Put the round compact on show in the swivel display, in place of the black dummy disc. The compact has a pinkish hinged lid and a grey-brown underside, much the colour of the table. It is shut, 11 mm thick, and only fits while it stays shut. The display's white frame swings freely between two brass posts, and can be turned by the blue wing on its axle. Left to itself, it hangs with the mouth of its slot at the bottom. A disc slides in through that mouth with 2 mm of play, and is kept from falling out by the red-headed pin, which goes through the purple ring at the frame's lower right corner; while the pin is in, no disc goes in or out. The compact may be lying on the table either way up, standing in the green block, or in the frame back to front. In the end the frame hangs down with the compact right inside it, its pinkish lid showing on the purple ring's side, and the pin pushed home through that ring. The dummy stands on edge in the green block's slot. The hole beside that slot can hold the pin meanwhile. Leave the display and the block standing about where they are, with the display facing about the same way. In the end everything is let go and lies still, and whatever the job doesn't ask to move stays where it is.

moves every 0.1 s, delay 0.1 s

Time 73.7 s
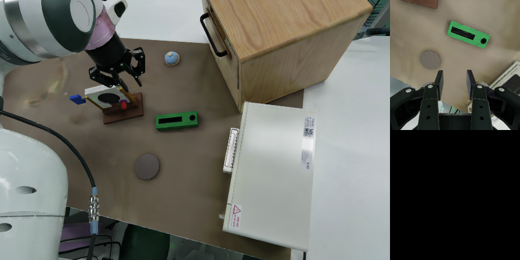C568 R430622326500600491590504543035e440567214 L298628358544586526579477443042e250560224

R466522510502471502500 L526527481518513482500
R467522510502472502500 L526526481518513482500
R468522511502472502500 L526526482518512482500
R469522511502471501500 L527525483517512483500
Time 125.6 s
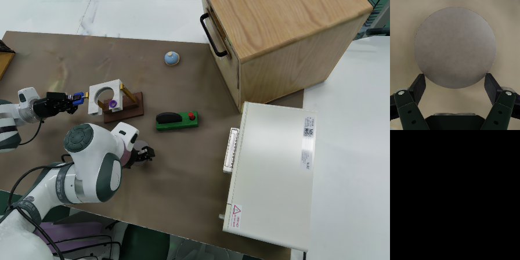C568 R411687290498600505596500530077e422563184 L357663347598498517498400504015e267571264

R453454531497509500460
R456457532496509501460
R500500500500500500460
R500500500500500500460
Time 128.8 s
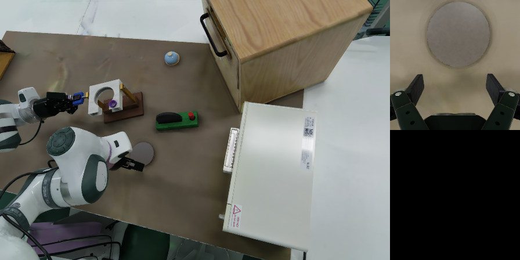C568 R403689287501600504595501469085e419564183 L357663347598498517498400504015e267571264

R501498498
R501499498
R501499498
hold
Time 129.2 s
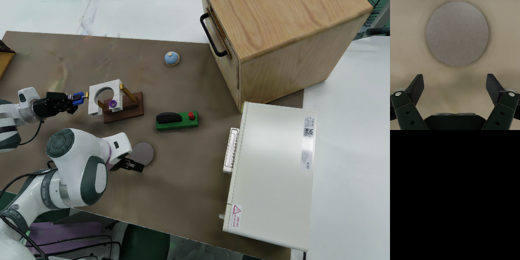C568 R404689287501600505595501468085e418565182 L357663347598498517498400504015e267571264

hold
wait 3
R499506500
R499512500
R499522501
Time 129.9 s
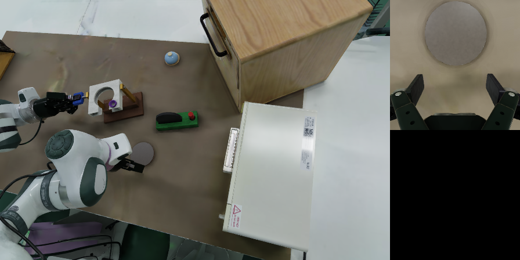C568 R404689286502600506595500467085e417565182 L357663347598498517498400504015e267571264

R499528502
R499529502498500501500
R498526503
R496522504
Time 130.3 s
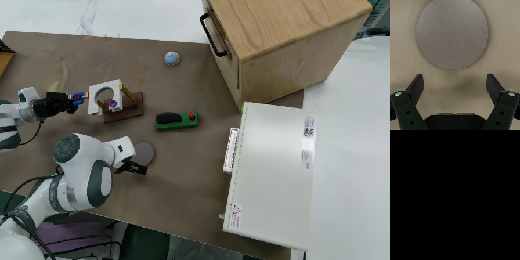C568 R405696285503600505595499468085e419564186 L357663347598498517498400504015e267571264

R495519504
R495514504
R495511503
R495510503
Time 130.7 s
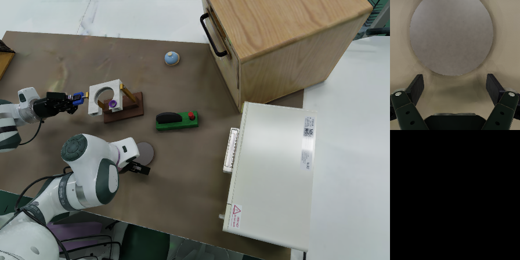C568 R405700286502600504595500467085e422564191 L357663347598498517498400504015e267571264

R496509503
R496510503
R496510502
R496510502
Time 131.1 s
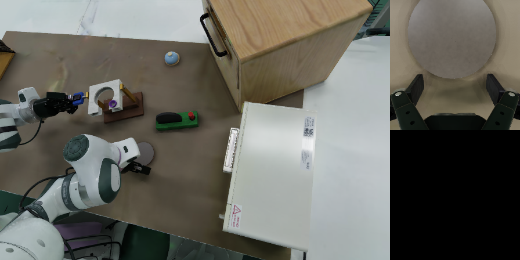C568 R405702286502600504595500468085e423564194 L357663347598498517498400504015e267571264

R496509502
R496507502
R496506502
R500500500
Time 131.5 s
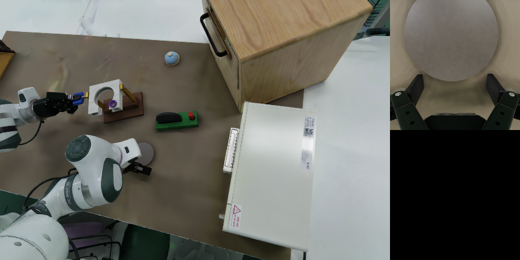C568 R405703286502600504594500467085e425564195 L357663347598498517498400504015e267571264

hold
hold
hold
hold
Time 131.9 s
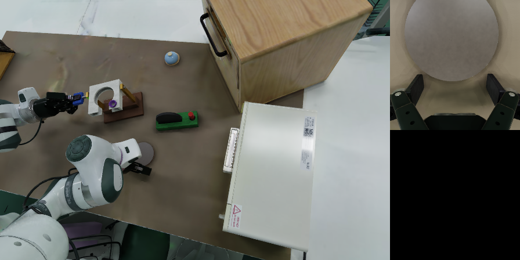C568 R405703286501600504594500467085e425564195 L357663347598498517497400504015e267571264

R500499501
R499497501
R500497506
R500496510
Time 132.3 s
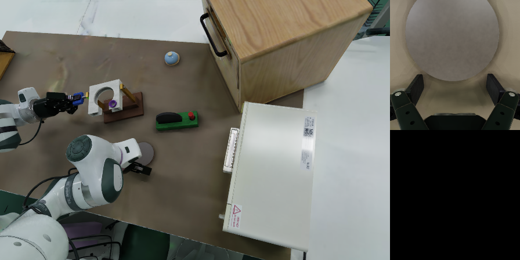C568 R405703286501600504595500467085e425564195 L357663347598498517497400504015e267571264

R502496515
R503497518
R501499516
R498501515
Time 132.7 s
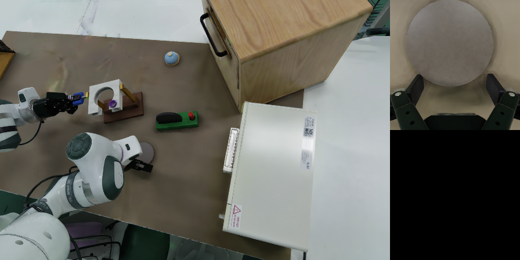C568 R407702289503600505595499469085e426564197 L357663347598498517497400504015e267571264

R497501514
R496501514
R495501512
R495502510
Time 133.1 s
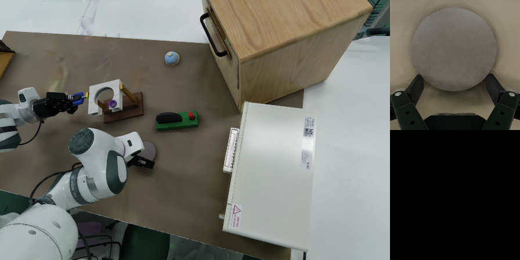C568 R408702292502600505595499469085e428564199 L357663347598498517497400504015e267571264

R495502509
R495503508
R495504506
R495505505
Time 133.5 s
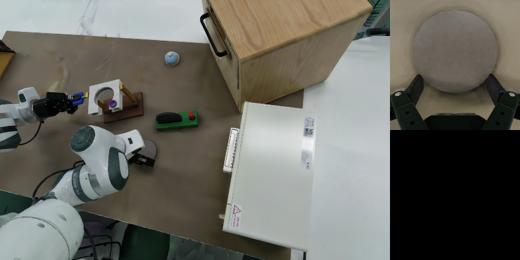C568 R408702293502600505595499469086e430564201 L357663347598498517497400504015e267571264

R495505504
R495505504
R495504504
R495502505500501501486
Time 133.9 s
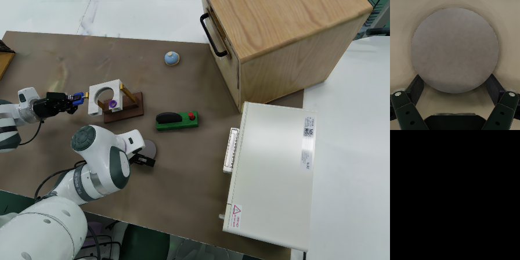C568 R408703293502600505595499469086e432564203 L357663347598498517497400504015e267571264

R495502505500501501486
R495502504500502501487
R495502503
R500500500500500500490
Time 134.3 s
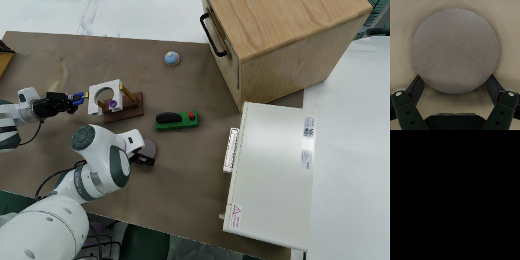C568 R408703294503600505595499469085e432564203 L357663347598498517497400504015e267571264

hold
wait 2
R500496500
R500493500
R500483500
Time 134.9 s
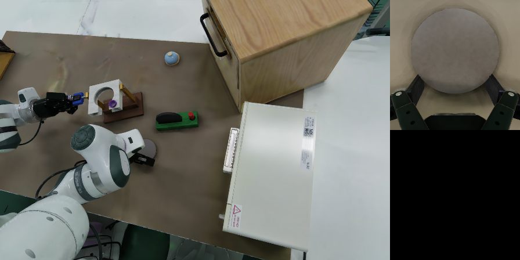C568 R408703294502600505595500468085e432564203 L357663347598498517497400505015e267571264

R501473500
R498461502500496498490
R494451504500493497490
R485445509500487497490
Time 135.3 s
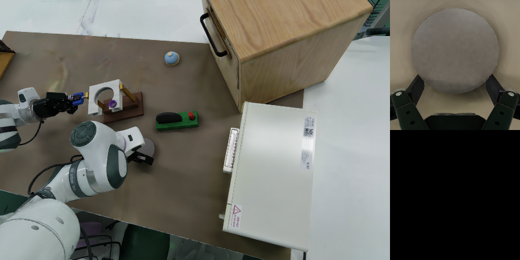C568 R407698294499600504595502469085e429564199 L357663347598498517497400505015e267571264

R477443513500482497490
R471443516499478499490
R467444517497476500490
R467447518497476501490
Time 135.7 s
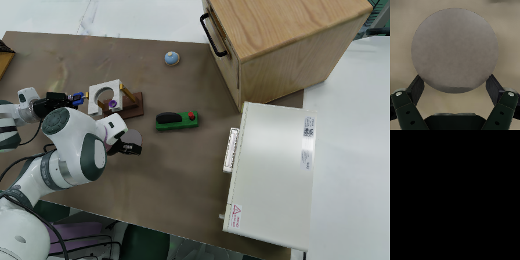C568 R400684299501600505599499486085e424564193 L357663347598498517497400505015e267571264

R468450518496476501490
R474460515496480501490
R479470511496484502490
R487482507497490502490
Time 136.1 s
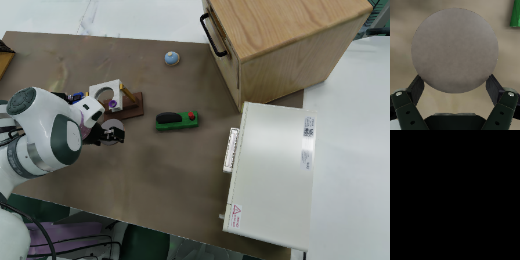C568 R392670304501600504600499507085e424564194 L357663347598498517497400505015e267571264

R492490503497494501490
R496495500497496500490
R497496498497497500490
R497495498498497500490
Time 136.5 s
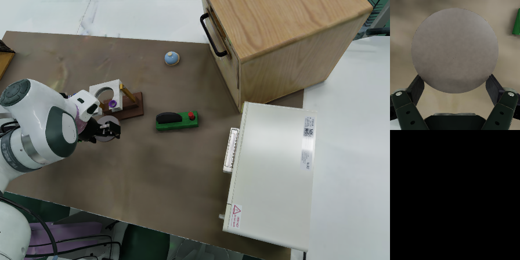C568 R390668306500600503599500512085e426564196 L357663347598498517497400505015e267571264

R497495498
R497495499
R499496499
hold
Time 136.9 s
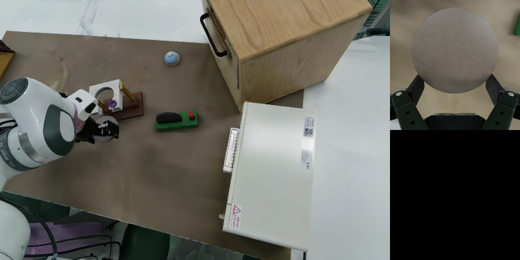C568 R389667305500600501599500515085e426564197 L357663347598498517497400505015e267571264

hold
hold
hold
hold
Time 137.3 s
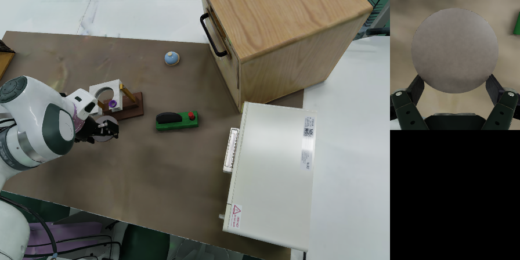C568 R389666305500600501599500515085e427564197 L357663347598498517497400505015e267571264

hold
R499501502
R499500503
R499500507
R498500511499501500490
R497500514
R495501517
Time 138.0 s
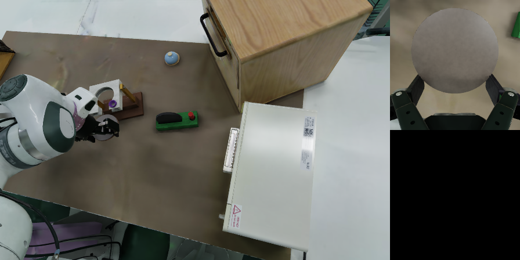C568 R390666307501600501599499516084e429564200 L357663347598498517497400505015e267571264

R493501518
R491502518
R489501518
R489501518
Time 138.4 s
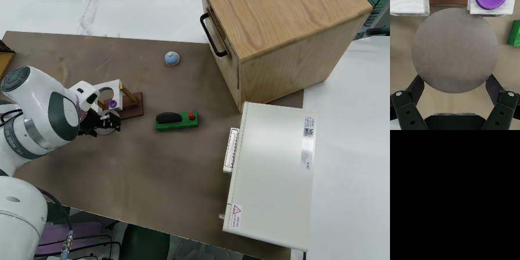C568 R390667313501600501599499516084e434565206 L357663347598498517497400504015e267571264

R489501519
R489501521
R489501521
R490501520
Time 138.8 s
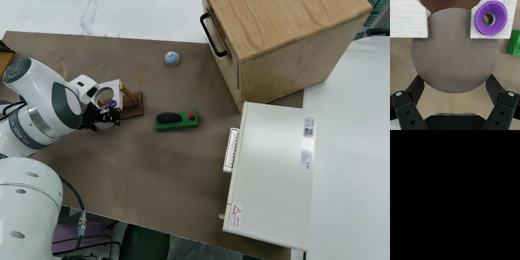C568 R389667317501600501599499516084e438567213 L357663347598498517497400504015e267571264

R492501517
R494501516
R495500514
R496500513
